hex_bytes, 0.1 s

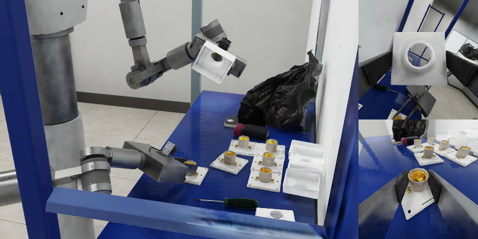R 25 571 965, 68 43 59, 65 0 -76, 33. L 90 291 1009, -16 -14 -98, -87 -45 21, 86. Camera 604, 0 41 91, 100 0 0

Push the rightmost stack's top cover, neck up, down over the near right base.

7F580B7FD80180D806C81800800800800800800410
